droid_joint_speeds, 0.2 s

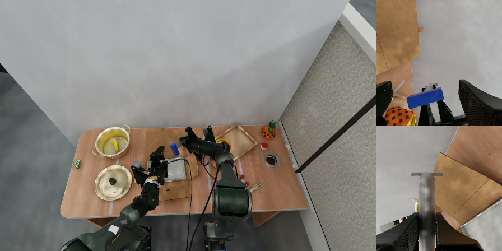R joints -6 90 -46 81 46 -18, 365 -29 161, 55 66 -50, -41 -30 -86, 16. L joints -37 59 -15 -49 -29 -62, 280 55 185, 93 -19 -31, 32 8 94, 77. Camera -122 -37 1001, 56 -2 -83, -3 -100 0

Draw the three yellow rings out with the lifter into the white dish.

[0.01, 0.00, 0.00, -0.02, -0.01, 0.03, 0.98, -0.26, 0.02, -0.07, -0.27, -0.04, -0.15, 0.22]
